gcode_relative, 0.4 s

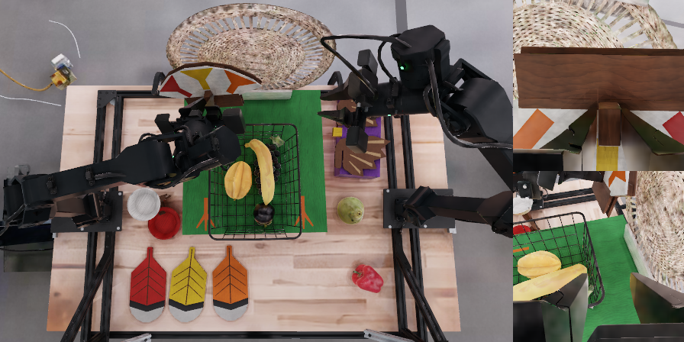R 201 -142 366, 14 77 -62, 98 -19 -2, 27. L 236 96 308, 86 -14 -49, 2 97 -24, 14. Camera -2 -3 920, 13 -1 -99, 0 -100 1

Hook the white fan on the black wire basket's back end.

T1 G91 G1 X0.0 Y0.0 Z0.0 A0.0 B0.0 C0.0 S27.0
T2 G91 G1 X-26.9 Y-78.5 Z8.5 A8.4 B-10.4 C-6.8 S0.0
